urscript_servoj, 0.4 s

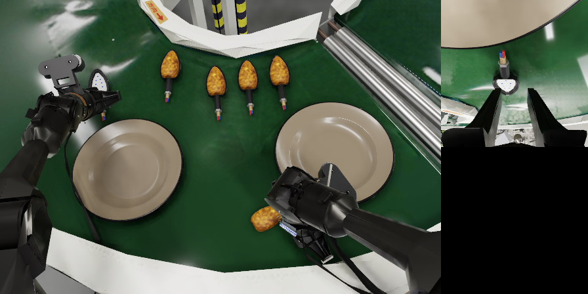R joints 51 108 -71 -9 62 114, 244 -72 19, 7 -14 -99, 87 49 -1, 32. L joints 5 112 -79 17 23 -23, 516 382 63, 62 18 -77, -28 96 0, 31. Camera -12 -6 856, 46 10 -88, 4 -99 -10
servoj([0.8842, 1.8923, -1.2404, -0.1611, 1.0779, 1.9965]) # right
rq_move(160) # right
servoj([0.0926, 1.9610, -1.3807, 0.2926, 0.3948, -0.4054]) # left
rq_move(164) # left

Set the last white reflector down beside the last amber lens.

servoj([0.8838, 1.8923, -1.2377, -0.1862, 1.0761, 2.0052]) # right
rq_move(191) # right
rq_move(167) # left
